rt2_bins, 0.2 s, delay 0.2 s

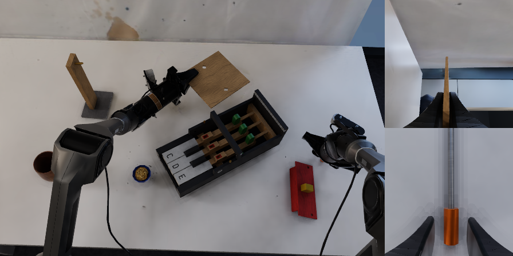R 357 -370 23, 26 -21 -94, -62 -79 1, 30. L 560 25 125, 67 -74 2, -2 2 100, 4. Camera -7 6 875, 46 2 -89, 3 -100 0

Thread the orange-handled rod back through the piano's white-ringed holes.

0 128 128 127 128 128 128 177 127 127 129 126 127 127 255
